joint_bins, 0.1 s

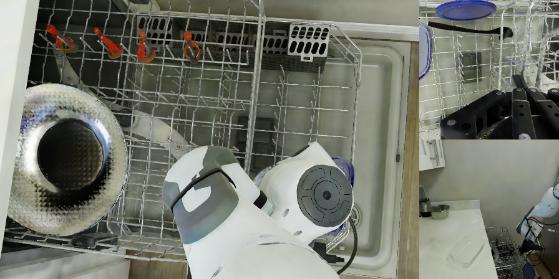R joints -8 39 13 -132 53 168 -44, 467 52 -255, 2 29 -96, 9 95 29, 0. Camera 443 -8 697, 13 13 -98, 1 -99 -13

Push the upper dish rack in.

130 128 129 128 128 129 130 0
